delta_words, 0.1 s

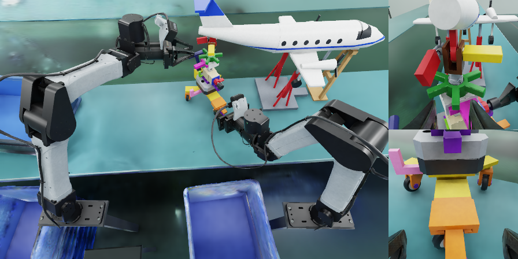R 115 641 455, -45 28 85, 88 0 47, 83. L -20 452 557, 97 14 18, 17 4 -98, 29. Camera 714, -1 87 49, 100 1 0

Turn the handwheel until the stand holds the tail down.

R right 0 open 1 L right 6 down 19 tipnear 2 cw 1 open 1
